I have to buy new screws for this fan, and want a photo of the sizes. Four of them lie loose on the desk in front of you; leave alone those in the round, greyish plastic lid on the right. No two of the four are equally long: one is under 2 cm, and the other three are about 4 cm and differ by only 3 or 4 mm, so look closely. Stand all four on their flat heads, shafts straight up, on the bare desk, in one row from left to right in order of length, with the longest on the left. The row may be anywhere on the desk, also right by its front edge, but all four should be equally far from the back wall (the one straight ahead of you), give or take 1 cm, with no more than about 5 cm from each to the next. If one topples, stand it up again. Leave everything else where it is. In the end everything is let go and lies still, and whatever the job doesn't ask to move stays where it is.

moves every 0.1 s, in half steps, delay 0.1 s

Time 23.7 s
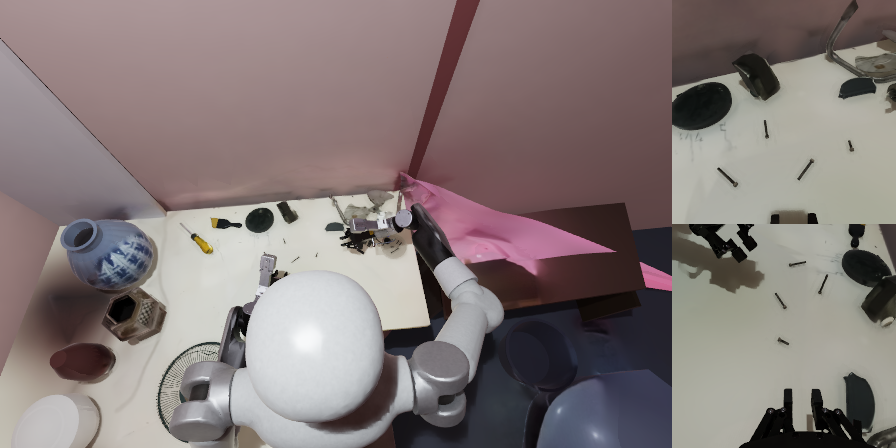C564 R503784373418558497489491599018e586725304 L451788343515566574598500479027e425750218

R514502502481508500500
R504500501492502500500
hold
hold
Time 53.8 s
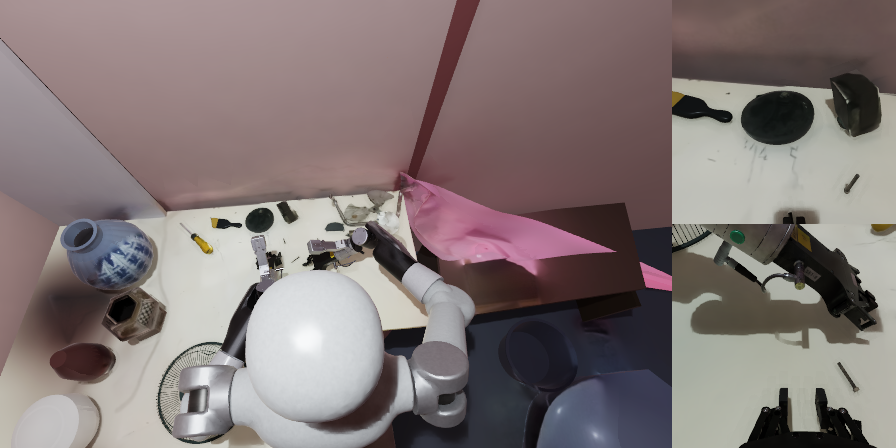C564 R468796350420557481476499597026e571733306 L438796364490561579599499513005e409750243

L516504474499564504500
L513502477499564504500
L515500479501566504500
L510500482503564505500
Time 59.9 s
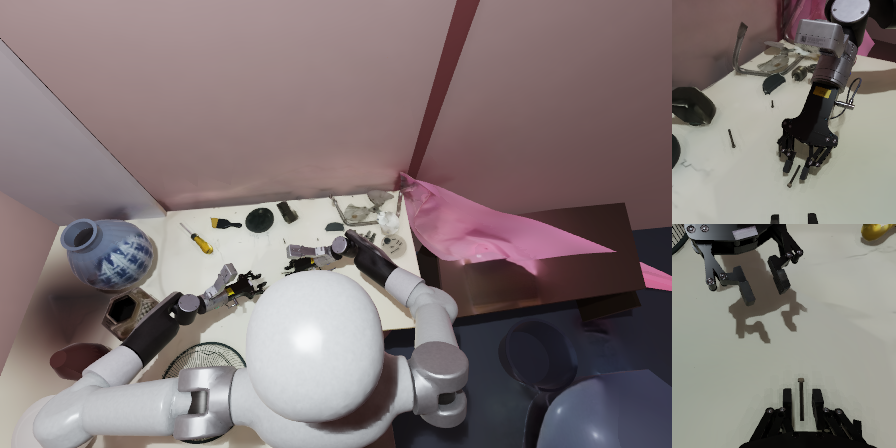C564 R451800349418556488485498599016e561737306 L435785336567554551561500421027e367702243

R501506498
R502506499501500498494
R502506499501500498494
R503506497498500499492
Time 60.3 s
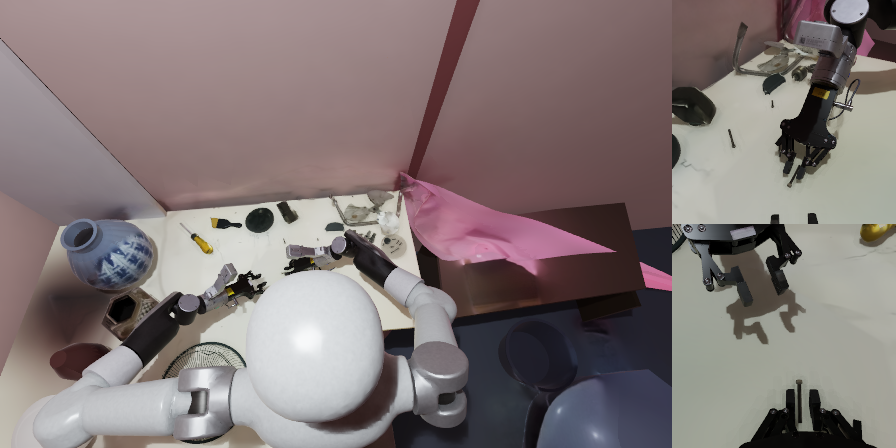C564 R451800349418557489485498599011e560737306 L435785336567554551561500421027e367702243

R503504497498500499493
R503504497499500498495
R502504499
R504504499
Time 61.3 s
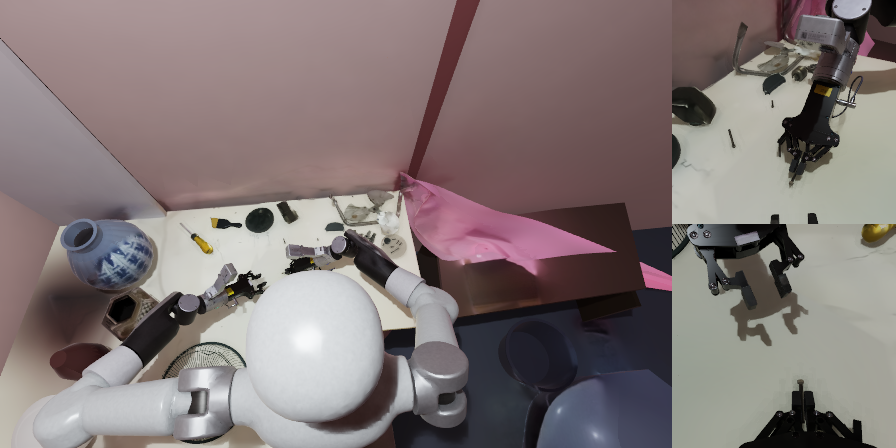C564 R451796348419557488485499599003e562737306 L435785336567554551561500421027e367702243

R501476504
R501488502
R501492502
R501496502
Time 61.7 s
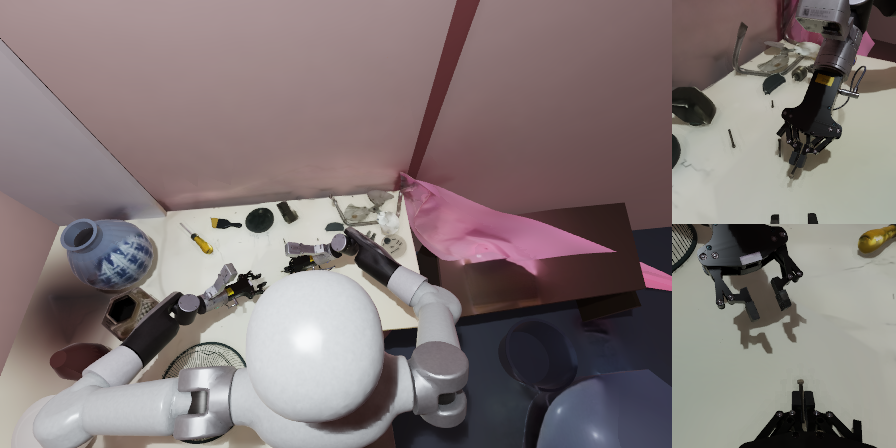C564 R451794348419557488485499599003e563736306 L435785336567554551561500421027e367702243

R501496502
R501496502
R501496502
R501496502
R501496502
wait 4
R500498500
R500494500
R501488504508498500500
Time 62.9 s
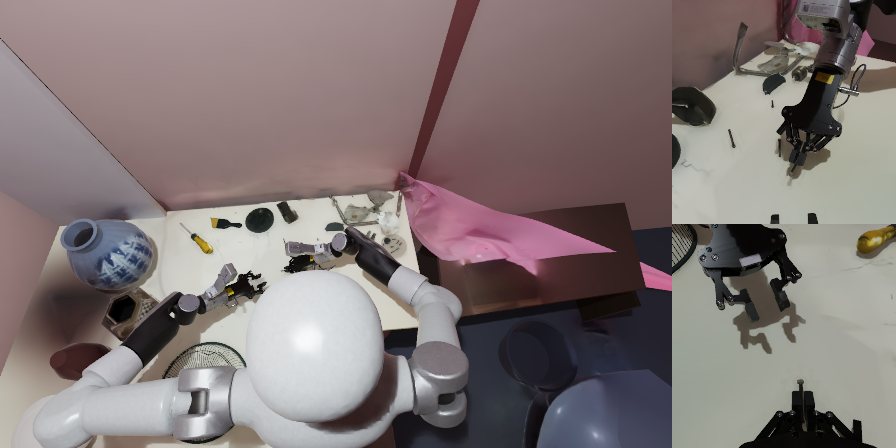C564 R451793349419557488485499599003e564736306 L435785336567554551561500421027e367702243

R502484507516496501500
R504490514534490500500
R504496520549486498500
R506498523558482495500
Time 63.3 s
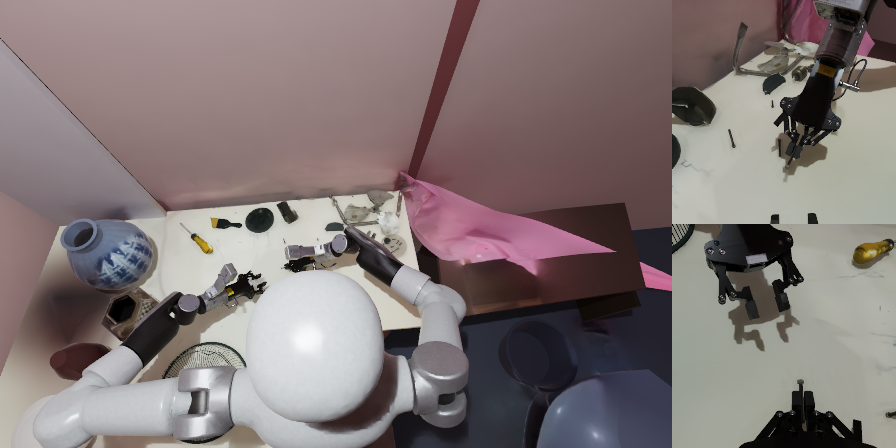C564 R452790352419559497479476595003e567734307 L435785336567554551561500421027e367702243

R505500525563478492500
R505500525562476488500
R507500525561476485500
R507498525560476483500
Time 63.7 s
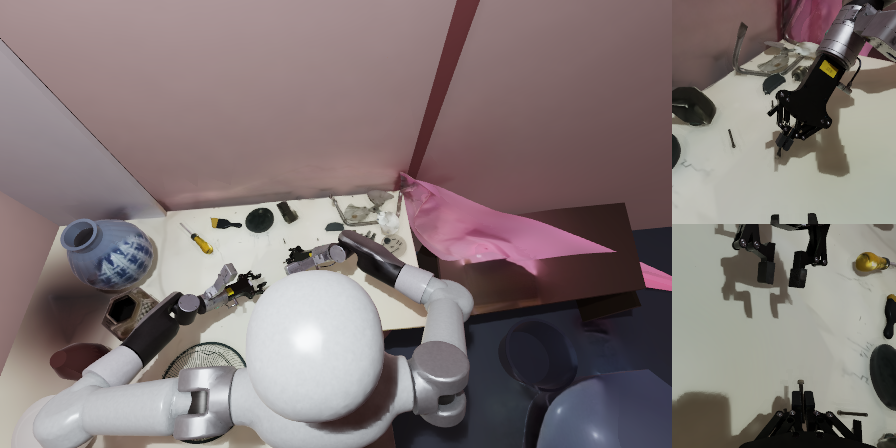C564 R453790358424563513461439569003e569730310 L435785336567554551561500421027e367702243

R507500525559476478500
R504498526556472475500
R504498526554472475500
R502496526552472472500
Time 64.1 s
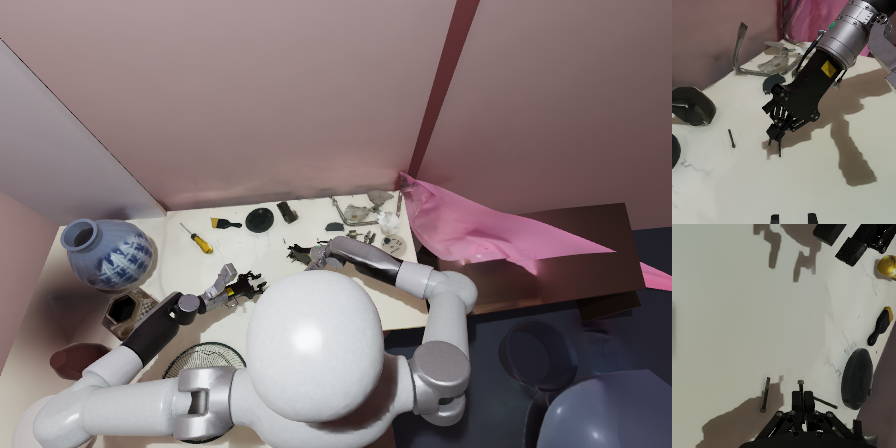C564 R455791364432568527439427531003e569724314 L435785336567554551561500421027e367702243

R501498523549470469500
R501496525546468466500
R502498526545468464500
R502498528541468460500
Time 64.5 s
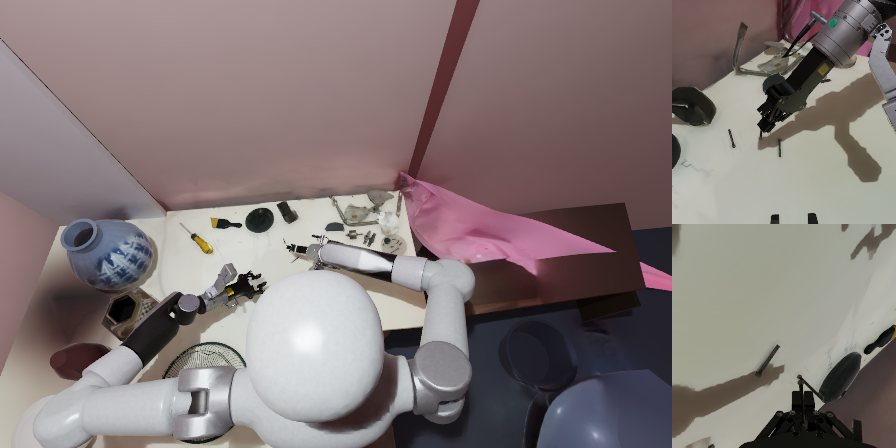C564 R456791369442572537420441491003e565718319 L435785336567554551561500421027e367702243

R502498526540468460500
R502494528538466459500e463466520
R504498526532464458500
R502502526527468460500
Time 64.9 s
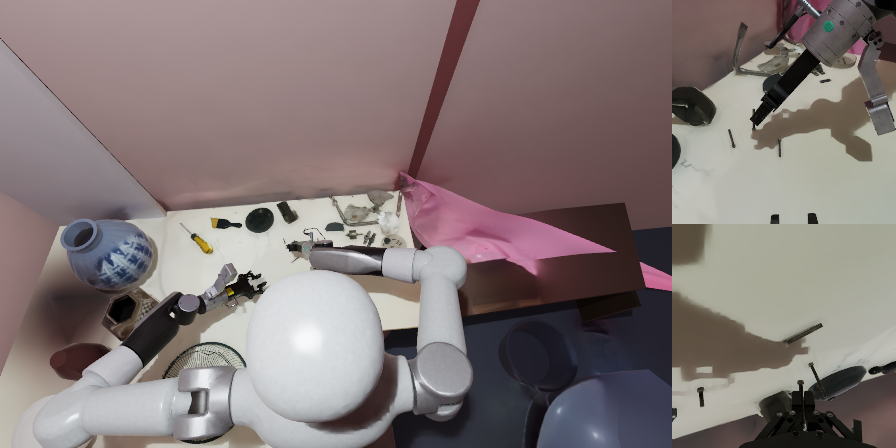C564 R458791374455577544413473458003e558711323 L435785336567554551561500421027e367702243

R502504526524470463500
R499516516516478474500
R498522512511488485500
R499526502504494493500
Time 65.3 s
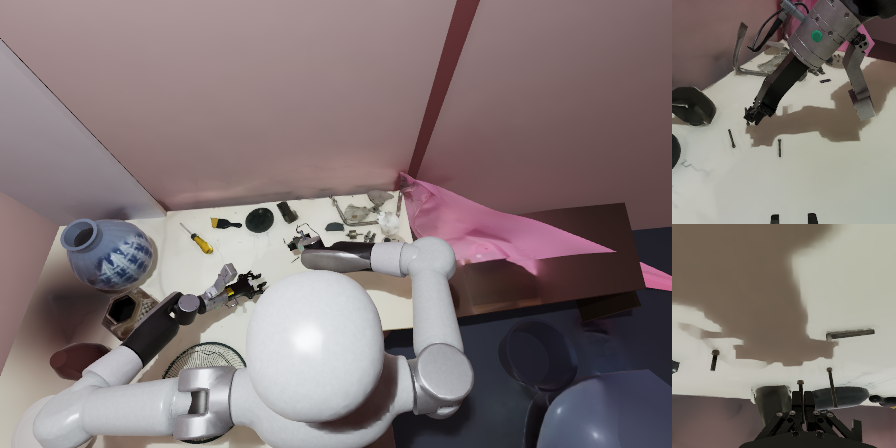C564 R458794379463579548418496443003e551707325 L435785336567554551561500421027e367702243

R499524498
R501518496
R499514496
R499510498
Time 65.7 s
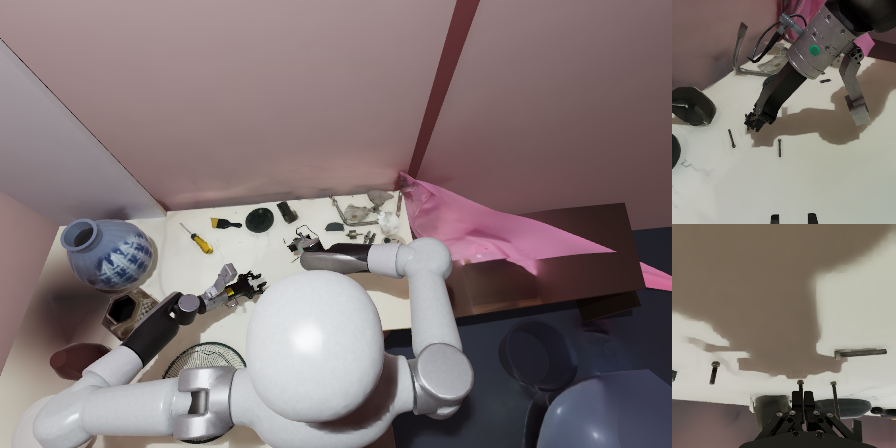C564 R458797379463579548418497443003e550708325 L435785336567554551561500421027e367702243

R499508498
R499504498
R499504498
R499504498
R499504498
R499502498
R499502498
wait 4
R501502498500500500516
R501502498500500500516
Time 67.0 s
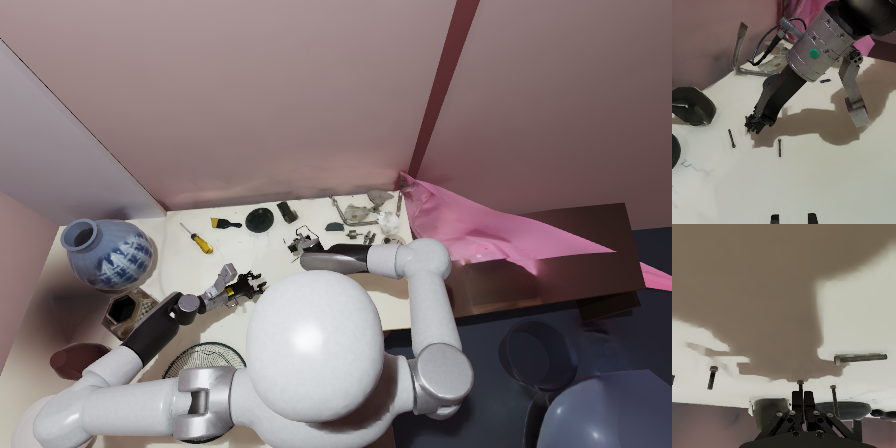C564 R458798378463580548418497442006e549708324 L435785336567554551561500421027e367702243

R501502498500500500512
hold
hold
hold
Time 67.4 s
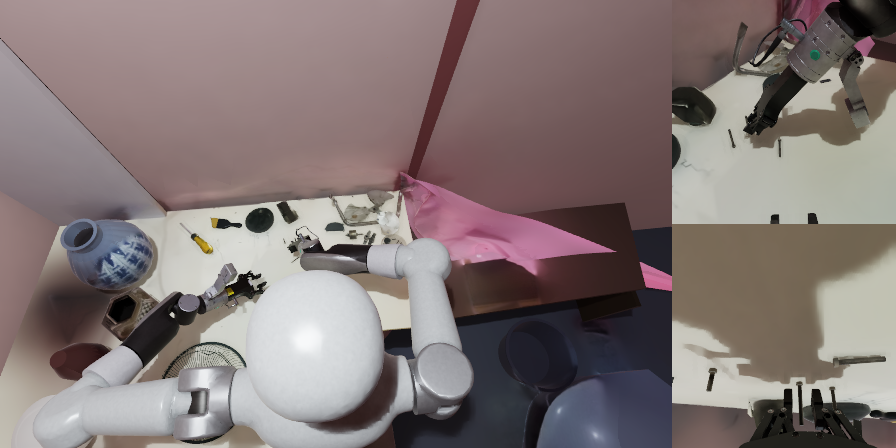C564 R458798378463580548418497442018e550708324 L435785336567554551561500421027e367704244

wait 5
R502496501 L510504509
R502492499 L517510518
R504480495 L543522545
R507470492 L564534564
R507460492 L578534574
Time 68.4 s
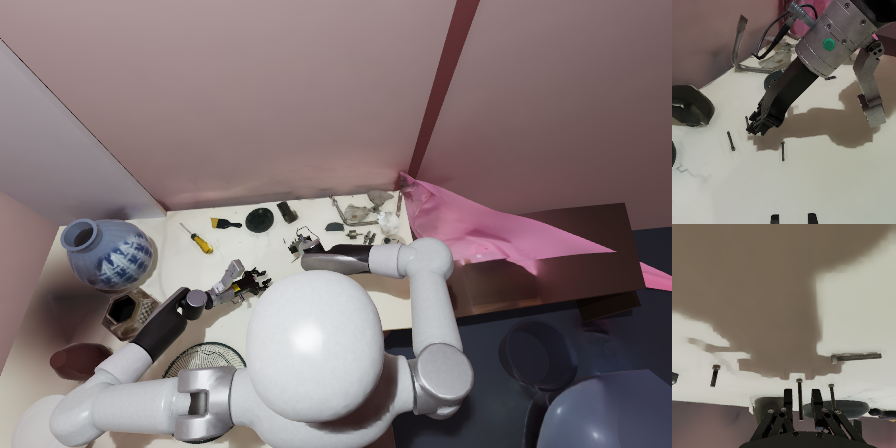C564 R459795377463580548418497442018e552706325 L442790343566555551561500421027e371713247

R508454494 L577534576
R522454490 L556524555
R538456485 L537510535
R570466471 L514506515
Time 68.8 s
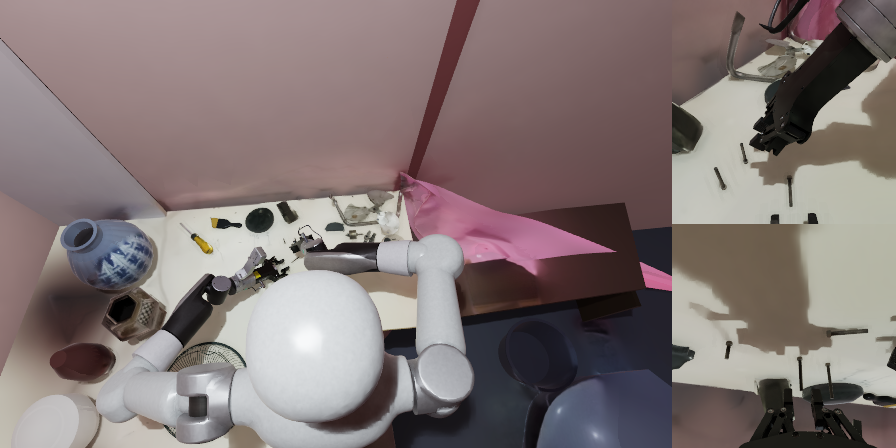C564 R464787373463580548418497442018e560702325 L453796354566554552561500421027e378726254

R591472461 L507500504
R608488454
R611494453
R597498457
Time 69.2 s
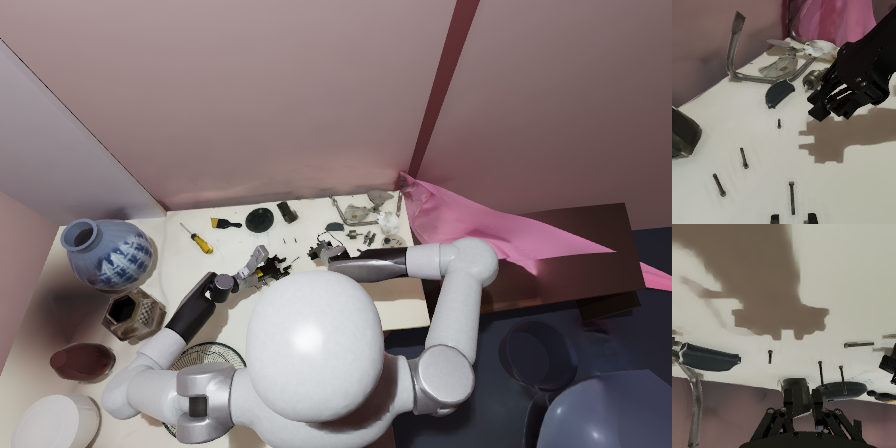C564 R483784364463580548419497442018e578698321 L454796355566554552561500421027e380727256

R581498466
R550498480
R528498492e527504481
R507496498e511506491
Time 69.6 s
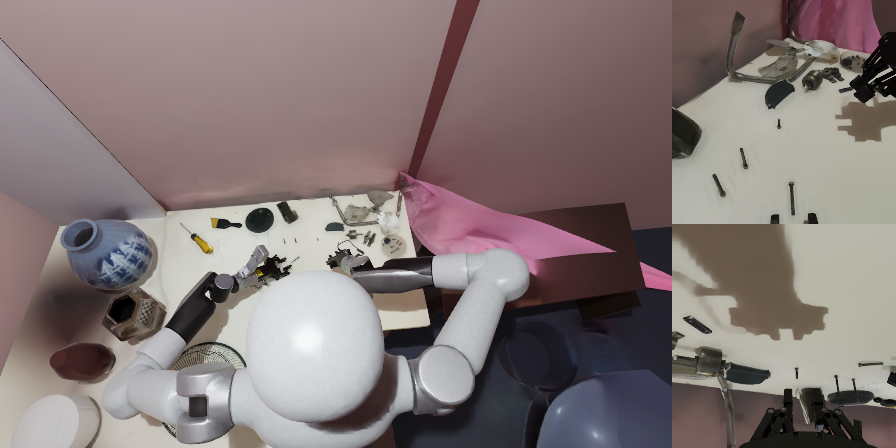C564 R495784359463579548418497442018e589697315 L454796355567554552561500421027e380727256

hold
hold
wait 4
L503500503
L508502507
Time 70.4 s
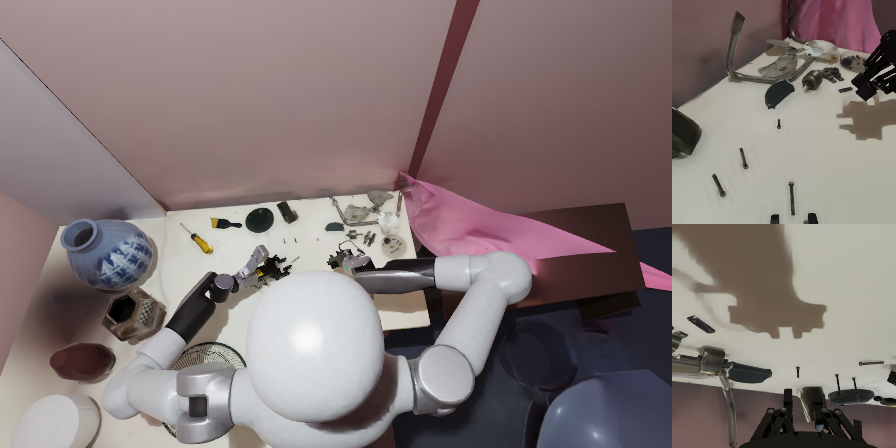C564 R495784359463580548418497442018e590697315 L454796355566554551561500421027e380728256

L522504515
L531508522
L530508524502498501494
L523512520500498500494
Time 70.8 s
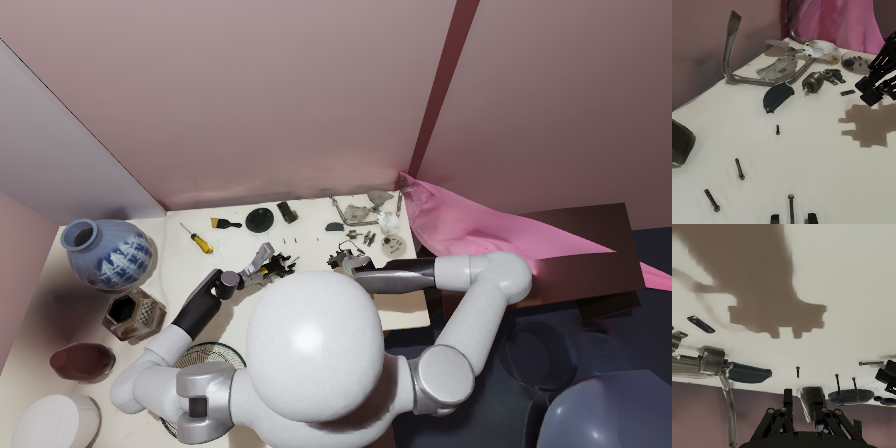C564 R495784359463580548418497442018e590697315 L459798359566554552562500421026e383731259

L514512509500500500490
L505510504500500500493
L499508502501500498495
L500506500
